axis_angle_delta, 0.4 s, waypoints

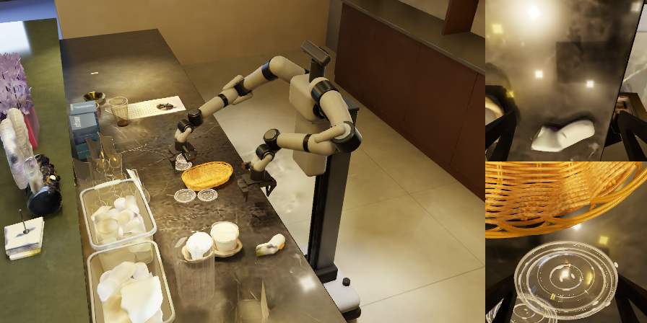R 502 -242 45, 1 2 -100, 98 20 1, 83. L 309 198 139, 2 3 -100, -100 -4 -2, 89. Camera 831 1502 1261, -28 -78 -56, -94 34 0

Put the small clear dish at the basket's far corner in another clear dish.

right position: -2.2 -5.7 2.1; rotation: -0.89 0.46 0.00 0.9; gripper: 8.0
